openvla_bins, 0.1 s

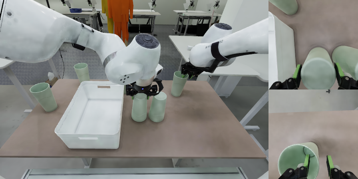R 337 -83 805, -8 52 85, 100 7 5, 38. L 31 41 645, -2 52 86, 100 1 1, 70. Camera 576, 2 -78 -63

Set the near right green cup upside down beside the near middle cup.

128 128 128 128 129 128 0 128 128 128 128 128 128 92
